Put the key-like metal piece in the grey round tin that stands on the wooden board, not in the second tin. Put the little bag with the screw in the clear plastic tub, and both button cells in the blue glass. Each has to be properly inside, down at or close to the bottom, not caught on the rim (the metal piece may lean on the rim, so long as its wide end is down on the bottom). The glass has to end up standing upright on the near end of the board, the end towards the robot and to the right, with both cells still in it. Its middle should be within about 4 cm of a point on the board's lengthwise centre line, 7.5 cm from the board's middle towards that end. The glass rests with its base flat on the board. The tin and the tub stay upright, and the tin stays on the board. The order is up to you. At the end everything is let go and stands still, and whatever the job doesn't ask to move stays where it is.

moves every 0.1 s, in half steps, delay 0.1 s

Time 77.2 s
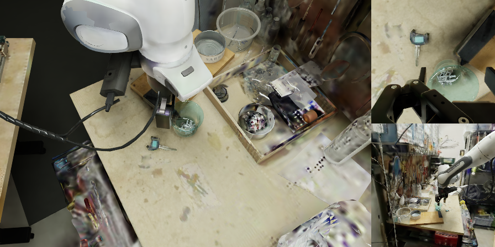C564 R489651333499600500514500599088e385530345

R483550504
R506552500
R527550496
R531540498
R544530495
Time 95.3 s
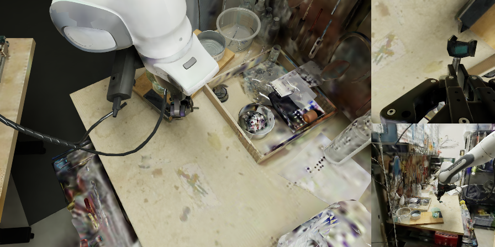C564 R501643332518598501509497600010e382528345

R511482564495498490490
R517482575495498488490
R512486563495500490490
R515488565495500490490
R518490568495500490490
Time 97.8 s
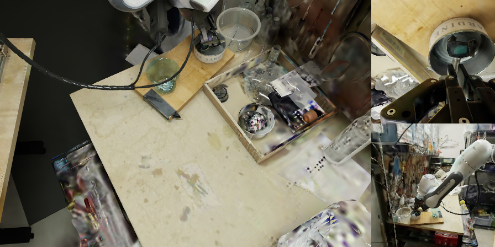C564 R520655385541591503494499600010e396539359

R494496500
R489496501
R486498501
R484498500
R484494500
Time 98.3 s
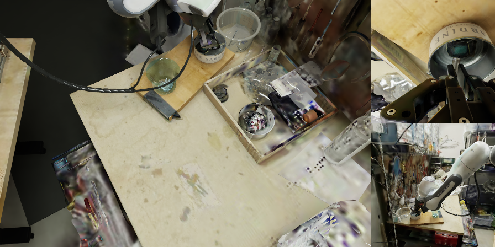C564 R519658385542591503494499600010e398540360

R487488500
R490484499498502496514
R490482499498502496512
R490482499497502497512
R490484499
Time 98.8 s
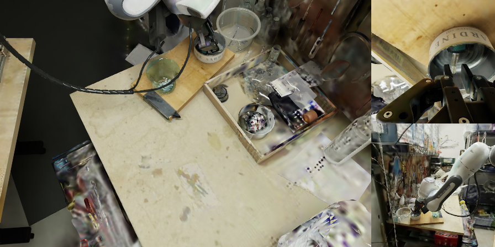C564 R519659385543590502495500600023e397540360

R489484501
R488486498
R490490497
R494494495
R497500497
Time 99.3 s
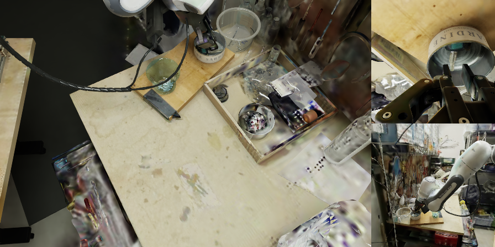C564 R518657385544590502495500600022e396539361

hold
R500504500
hold
hold
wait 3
R504502501
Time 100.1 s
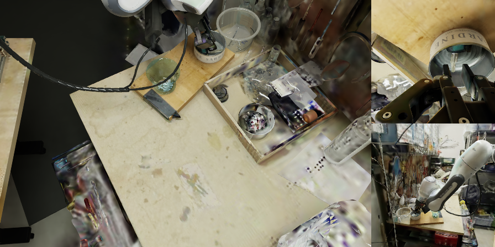C564 R517657385543590501496501600022e395538361

R504500501
R504500501
R504500501
R504500501
R504500501
R504500501
R504502501
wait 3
R494480500
R487456500
R470420498501500498538
R451388495500500500538
R427370493502500501535
R407366492502500501524
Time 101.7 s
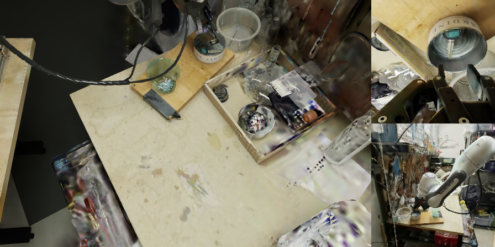C564 R517648385544590501496501600040e391535360

R414404490502500501515
R430446490502500501505
R448482493
R463502494
R474506496
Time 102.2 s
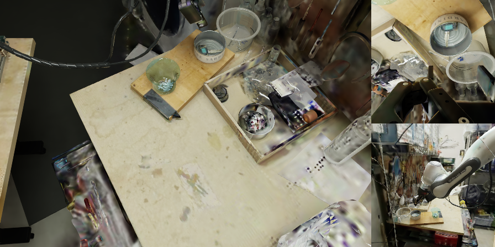C564 R509633385544590501496501600060e379527356

R479502497
R483496499
R487492500
R493492502
R497494503
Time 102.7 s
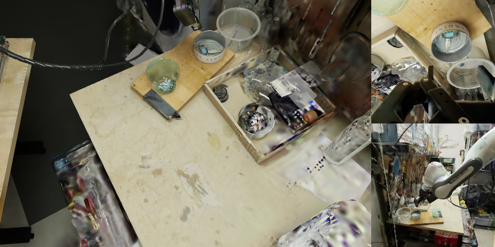C564 R506634384543590501496501600060e377526356

hold
R503502503
R504504501
R504504501
R504504501
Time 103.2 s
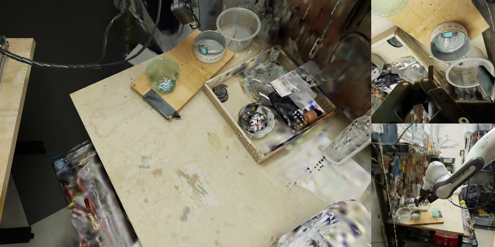C564 R506633384544590502496500600060e376526355

R504504501
R506504500
R506504500
R506504500
R504504501
R504502501
R504502501
R504500501
R504500501
R504498501
R504498501
R504498501
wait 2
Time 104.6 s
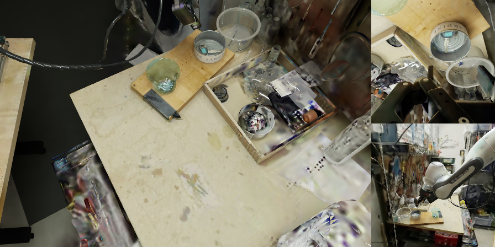C564 R506633384544590502496500600060e377526356

hold
hold
hold
hold
hold
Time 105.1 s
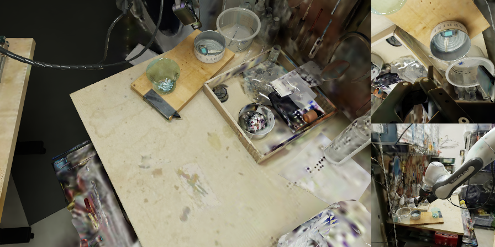C564 R506633385544590502496500600060e377526356

hold
hold
hold
hold
hold
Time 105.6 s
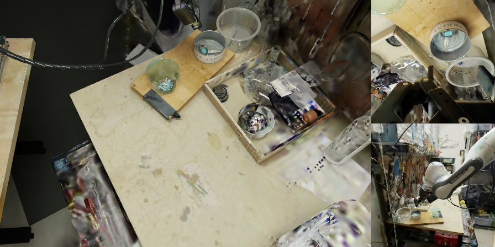C564 R506633385544590502496500600060e377526356

done
